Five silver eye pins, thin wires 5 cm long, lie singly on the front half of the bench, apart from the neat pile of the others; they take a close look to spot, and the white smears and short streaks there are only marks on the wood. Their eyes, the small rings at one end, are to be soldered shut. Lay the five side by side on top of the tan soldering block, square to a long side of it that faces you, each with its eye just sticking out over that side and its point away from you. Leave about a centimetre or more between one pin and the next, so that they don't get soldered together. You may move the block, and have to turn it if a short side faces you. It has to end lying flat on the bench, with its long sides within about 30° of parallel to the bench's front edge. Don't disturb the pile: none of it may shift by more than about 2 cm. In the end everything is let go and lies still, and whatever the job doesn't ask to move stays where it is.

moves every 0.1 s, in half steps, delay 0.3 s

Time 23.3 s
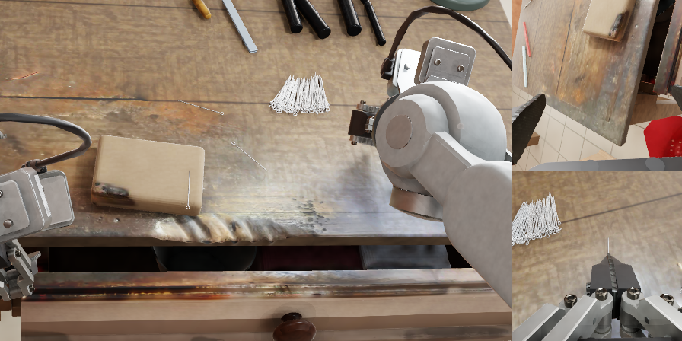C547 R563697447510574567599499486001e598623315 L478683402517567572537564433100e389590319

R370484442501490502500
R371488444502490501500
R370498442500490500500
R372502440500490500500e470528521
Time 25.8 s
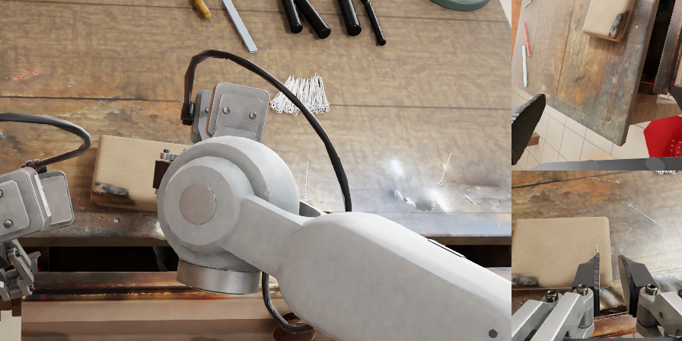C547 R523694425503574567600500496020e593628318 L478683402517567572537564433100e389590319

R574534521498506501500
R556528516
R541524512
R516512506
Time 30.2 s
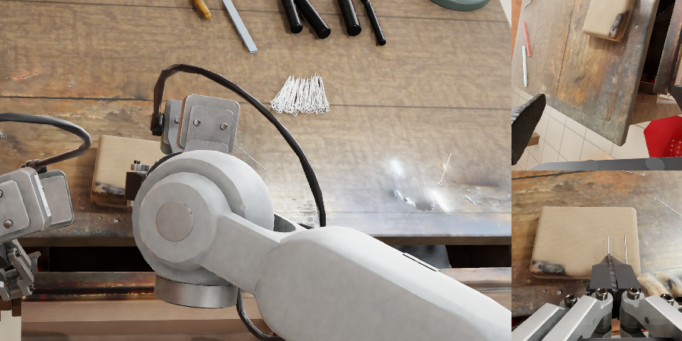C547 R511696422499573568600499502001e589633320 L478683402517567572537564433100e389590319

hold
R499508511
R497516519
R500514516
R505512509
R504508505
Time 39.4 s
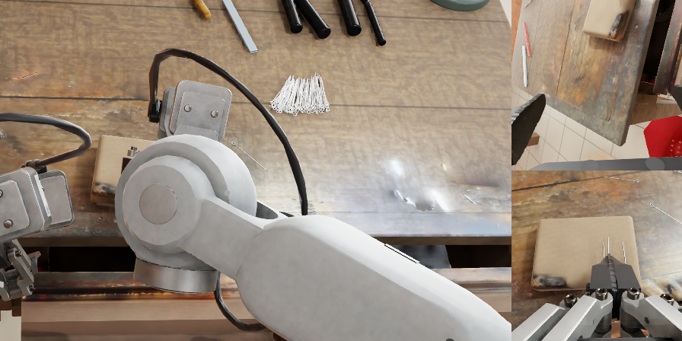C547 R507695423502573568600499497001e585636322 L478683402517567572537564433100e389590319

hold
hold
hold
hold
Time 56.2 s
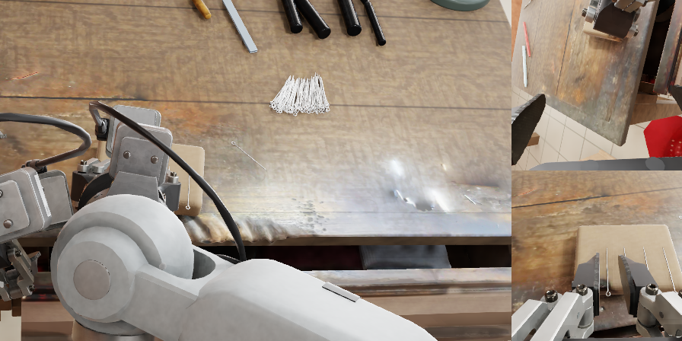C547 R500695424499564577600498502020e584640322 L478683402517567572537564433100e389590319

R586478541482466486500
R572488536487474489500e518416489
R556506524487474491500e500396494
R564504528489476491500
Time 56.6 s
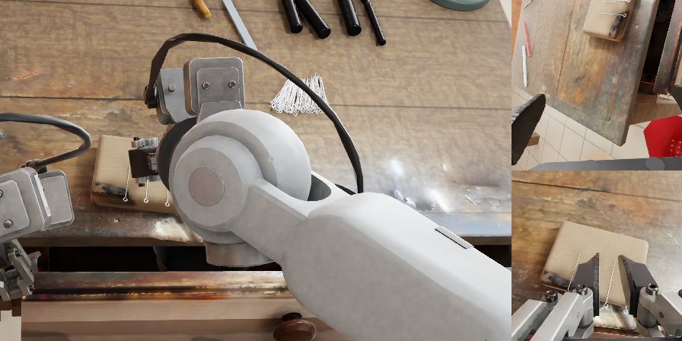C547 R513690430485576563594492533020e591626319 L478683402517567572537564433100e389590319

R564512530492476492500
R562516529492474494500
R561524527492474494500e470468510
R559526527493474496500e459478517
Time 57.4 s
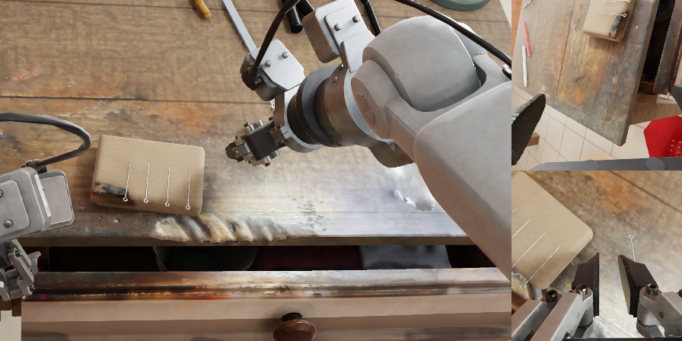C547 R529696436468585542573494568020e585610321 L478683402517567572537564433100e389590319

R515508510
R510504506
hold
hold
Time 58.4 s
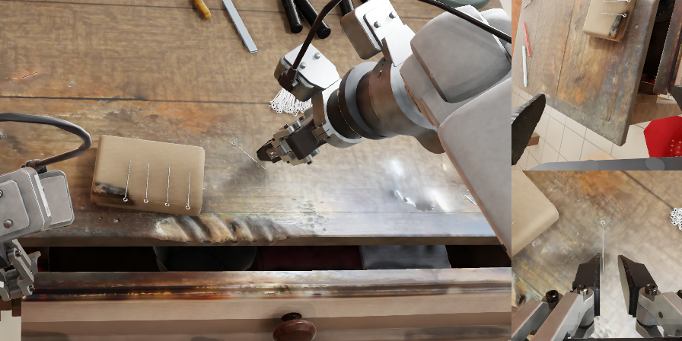C547 R533702440465585539567494574016e579615324 L478683402517567572537564433100e389590319

R503516503
R502512499499502498495
R501514498499502498495
R499514496500500500495
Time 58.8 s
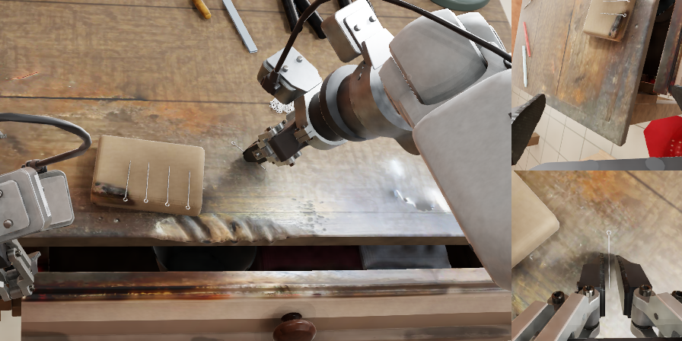C547 R531704442465585538568495573013e575618326 L478683402517567572537564433100e389590319

R501512496500498500495
R503512495498500499495
R502510493
R502498493
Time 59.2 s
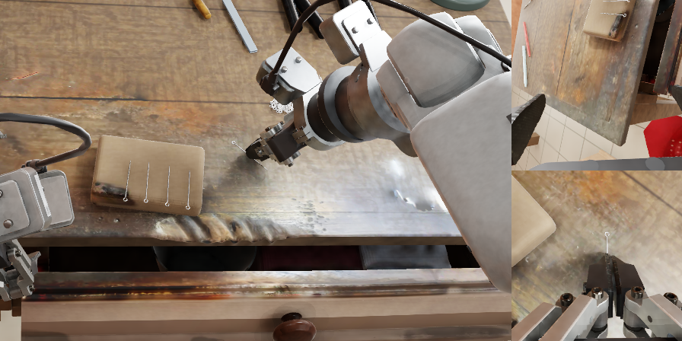C547 R531705442465585540568494573002e575618326 L478683402517567572537564433100e389590319

R502484493
R489464491500500500507
R478446489
R481462491
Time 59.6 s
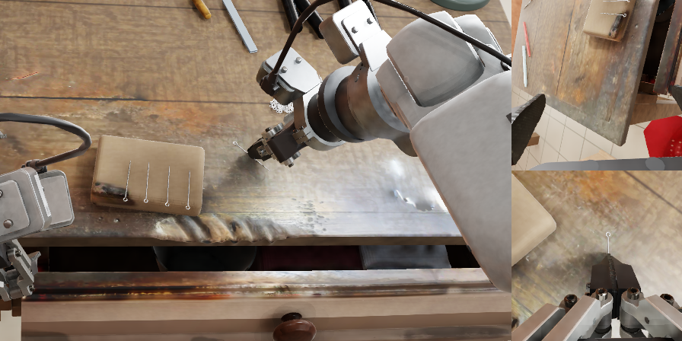C547 R531704441466586538568494573001e576617326 L478683402517567572537564433100e389590319

R490484494
R501502498
hold
hold
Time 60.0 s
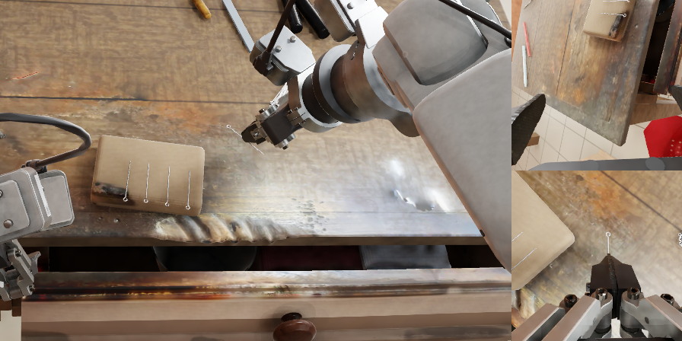C547 R528697440466586539568494573002e577613325 L478683402517567572537564433100e389590319

hold
R493492496504486493509
R483482492511472487500
R470470489521456478500
R464468483526444472500
R458472476525440470500
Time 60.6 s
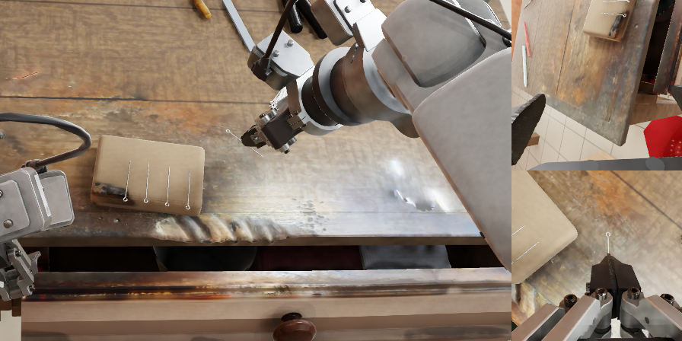C547 R527696439466586539560488579002e576610324 L478683402517567572537564433100e389590319

R461474478525442468500
R461480478525442468500e496476495
R459484478525440468500e501484496
R454486477523440471500
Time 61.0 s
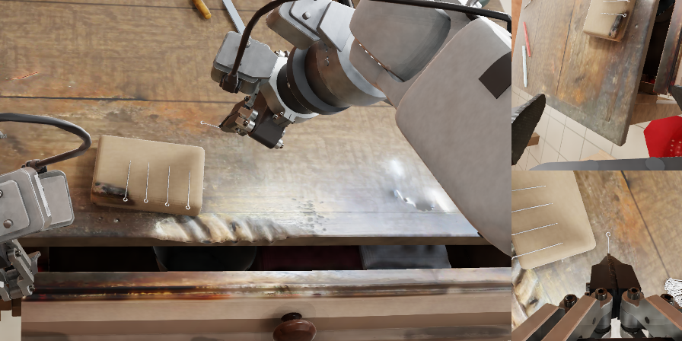C547 R520690436468585542519463591002e574603323 L478683402517567572537564433100e389590319

R457488479523442469500
R459494478523442469500
R463500479522442467500e495490497
R465506478522442467500e500498500
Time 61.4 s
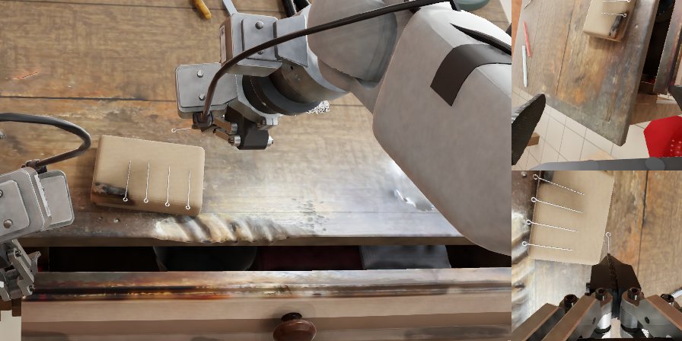C547 R513688433469585543470448580002e572598322 L478683402517567572537564433100e389590319

R452506478521442471500
R458514476522442467500
R461516478522442465500e490498501
R467520478518446468500e499510504
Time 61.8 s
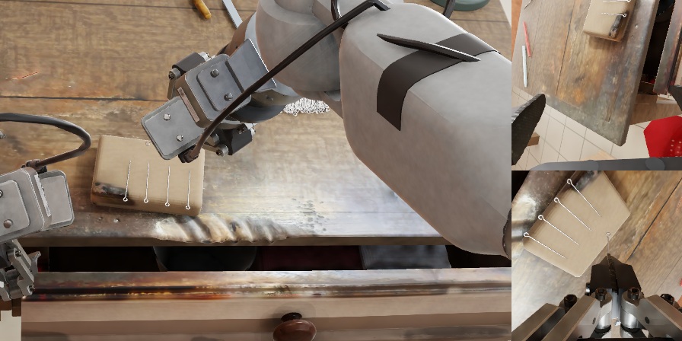C547 R505688429471584546425450544002e569596322 L478683402517567572537564433100e389590319

R463518479515454477500
R475516484510468483500
R482512488507478488500e507516504
R495512495504490493500e521530507
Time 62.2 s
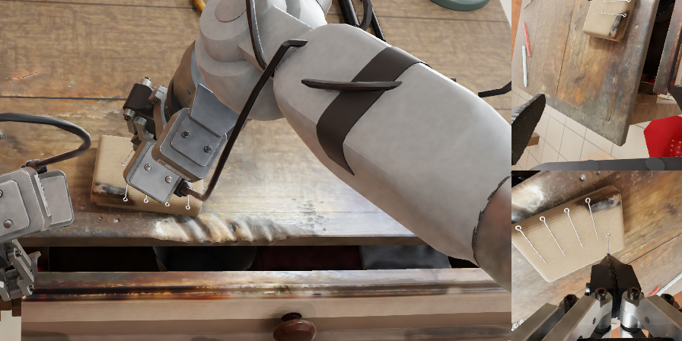C547 R499692426472584547407465507002e568596322 L478683402517567572537564433100e389590319

R494518493
R492516500
R494510508
R494512510e509536510
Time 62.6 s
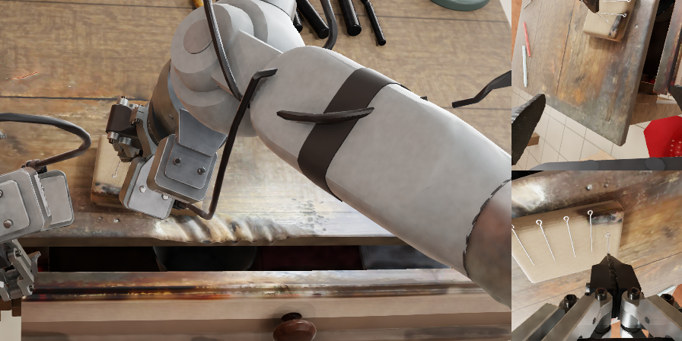C547 R498694425473584548405470500002e568598323 L478683402517567572537564433100e389590319

R494514508e513542509
R493516504
R495516504
R494518502
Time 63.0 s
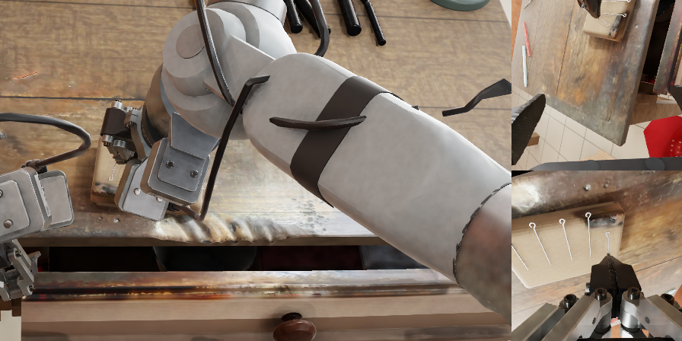C547 R497695427473584548405470500002e568602325 L478683402517567572537564433100e389590319

R494520500e504530507
R495516497e505528505
R494512493
R496508493
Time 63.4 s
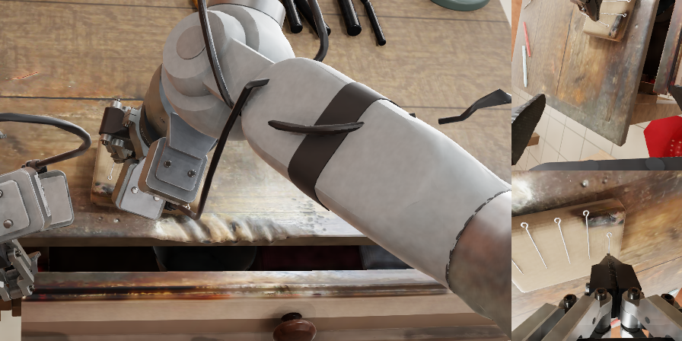C547 R496697429473583549405470500002e569607326 L478683402517567572537564433100e389590319

R498506494
R498506494
R499506496
R499504496
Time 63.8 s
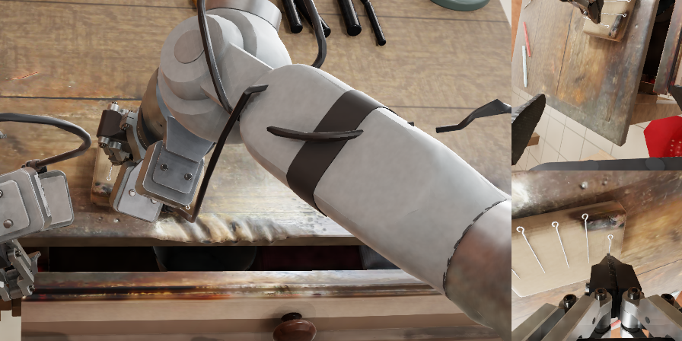C547 R496698428473584548405469500002e569608326 L478683402517567572537564433100e389590319

R499504496
R499504496
R499504498
R496504495503494495500
R494504491508488490500
R493502483508488485500
R496498476508488485500e514498496
R496496478506492492500e522508496
R495498483
R498498492
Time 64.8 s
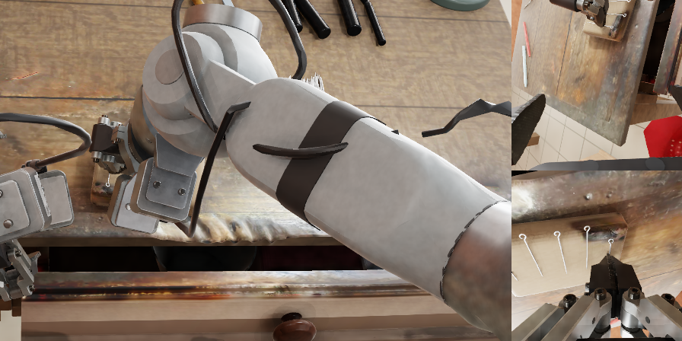C547 R496699426477583550403479490002e570608326 L478683402517567572537564433100e389590319

R499498496
R500498500502500499514
R500496500502500499510e511520501
R502496501500500500507e511522501
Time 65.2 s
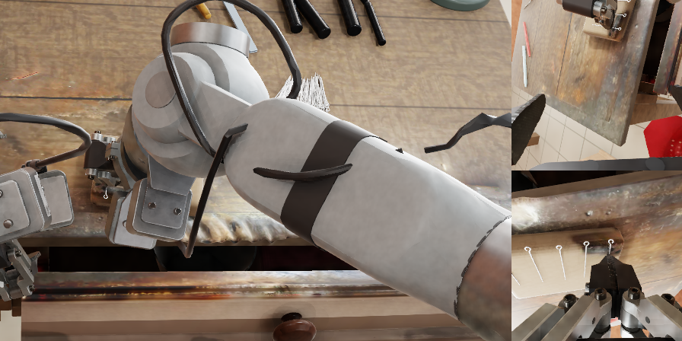C547 R495699423477583551403479490002e573609325 L478683402517567572537564433100e389590319

R502496501
R503492503
R503486503
R504476505502500499509
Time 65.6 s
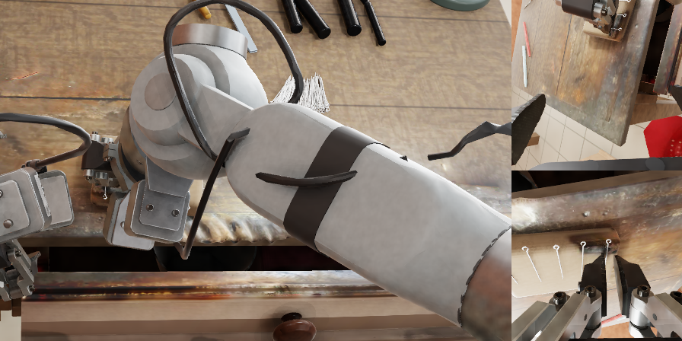C547 R495699423476583551403479489012e574611325 L478683402517567572537564433100e389590319

R504464507502500499509e508500498
R502470506502502499506e508504498
R498484507
R499496504
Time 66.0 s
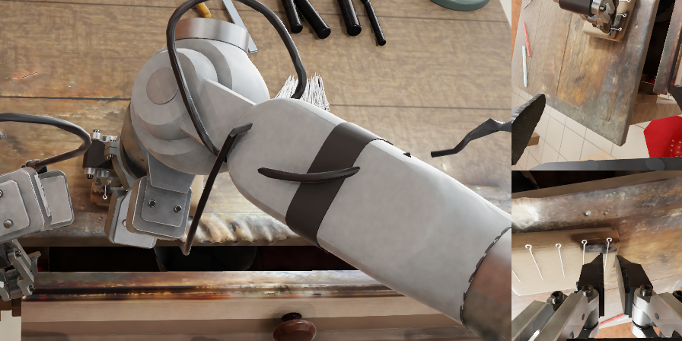C547 R495696422477583550403480489019e574611325 L478683402517567572537564433100e389590319

R502494506
R502492506
R500494506
R500494506
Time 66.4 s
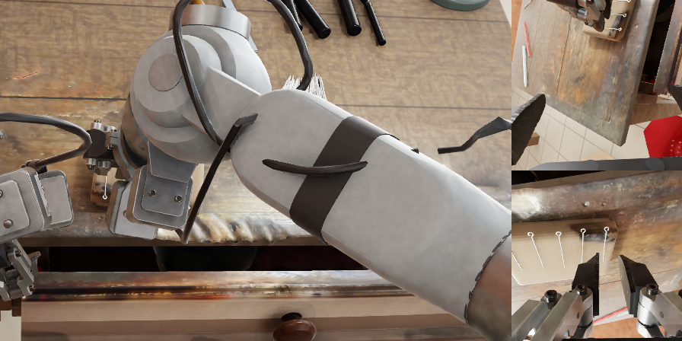C547 R495695423477583551403480489020e576611325 L478683402517567572537564433100e389590319

R500494506
R502492506
R502492506
R502494506
R501494504
R502494506
R502494506
R501494504
R501494504
R501494504
R502494506
R501494504
R501494504
R501494504
R501496504
R501496504
R501496504
R501496504
R530492496504504499540
R557488489505506496540
R596486478506510492540
R612486469508512490540
R621486465509512489540e588492451
R619486464510512491527e587498447
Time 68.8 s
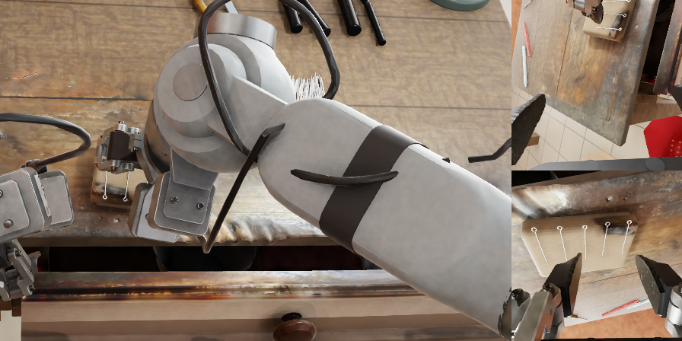C547 R506693421482582555402482494061e583609321 L478683402517567572537564433100e389590319

R612486461509512494512
R614484463510512491500
R617486464510512491500
R619488464510512491500
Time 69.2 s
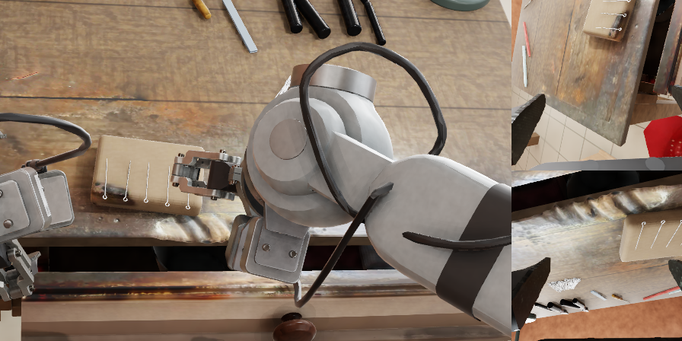C547 R532689416493578562401489503100e600607311 L478683402517567572537564433100e389590319

R619486465512514492500
R619486464512514492500
R605490467511510493500e556520431
R592490471509508494500e547522437
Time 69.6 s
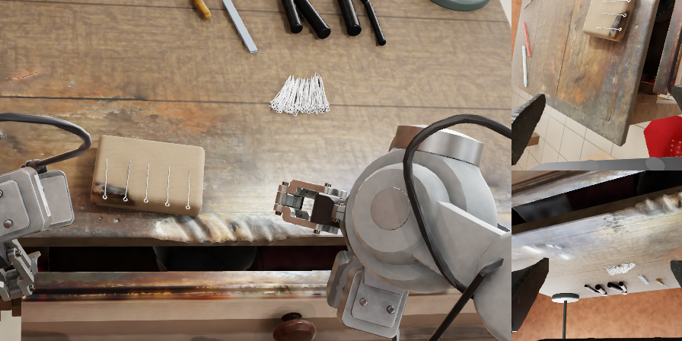C547 R557686410505573569401495512100e613607298 L478683402517567572537564433100e389590319

R562496477505506496500
R541498483504504499500
R518498491
R507498496
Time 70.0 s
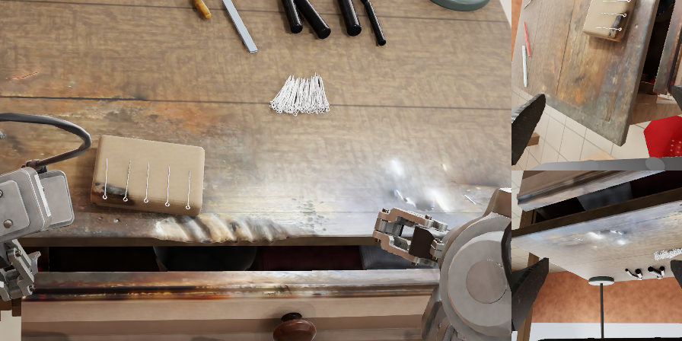C547 R576684404513567573402498519100e622609286 L478683402517567572537564433100e389590319

hold
hold
hold
hold
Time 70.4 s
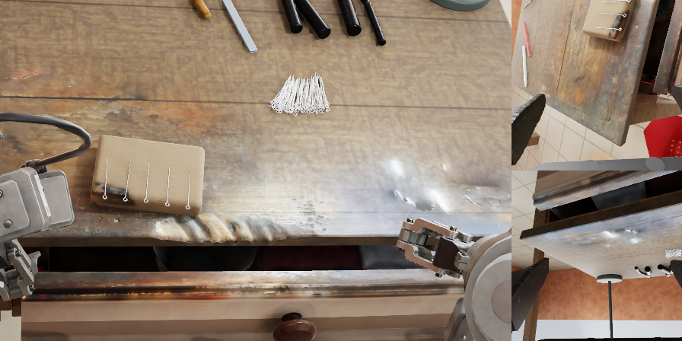C547 R579683403514567573402498520100e624610283 L478683402517567572537564433100e389590319

hold
hold
hold
hold
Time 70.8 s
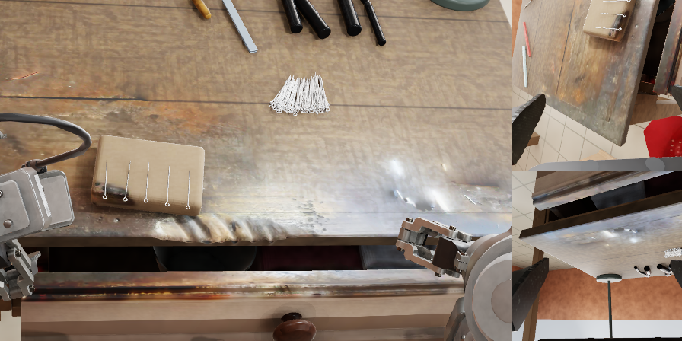C547 R579683403513567573402498520100e624610283 L478683402517567572537564433100e389590319

hold
hold
hold
hold
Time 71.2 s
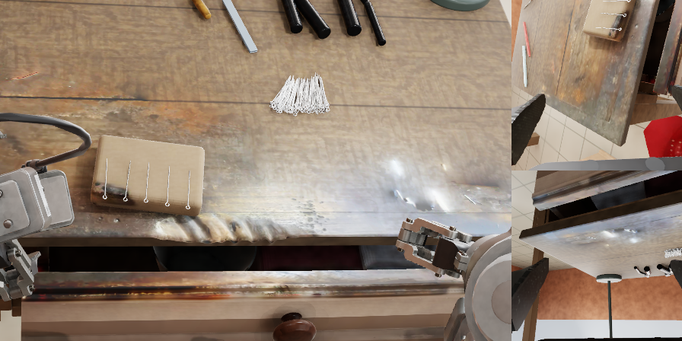C547 R579683403513567573402498520100e624610283 L478683402517567572537564433100e389590319

hold
hold
hold
hold
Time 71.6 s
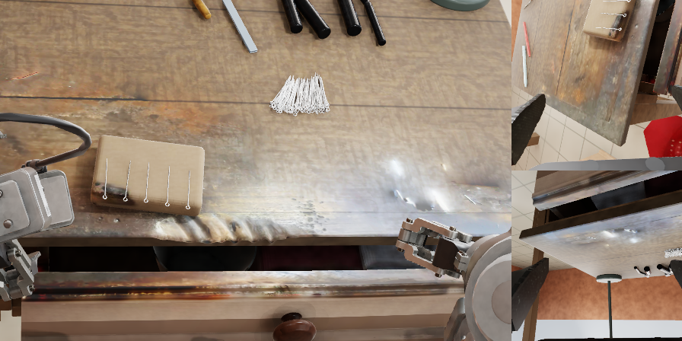C547 R579683403513567573402498520100e624610283 L478683402517567572537564433100e389590319

done
